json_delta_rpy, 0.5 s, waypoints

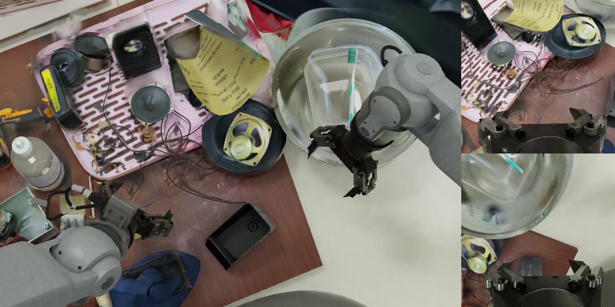R 362 -252 163, -6 31 -95, -94 -34 -5, 88. L 454 53 95, 40 -34 -85, -76 -64 -11, 96. Camera 146 8 1365, 25 -10 -96, -36 -93 0

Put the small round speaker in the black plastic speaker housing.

{"right": {"position": {"x": 0.2, "y": -0.3, "z": 0.2}, "rotation": {"roll": 0.1, "pitch": 0.0, "yaw": 0.1}}, "left": {"position": {"x": 118.9, "y": -37.6, "z": 6.4}, "rotation": {"roll": -17.8, "pitch": -7.5, "yaw": 29.1}, "grip": 1.00}}
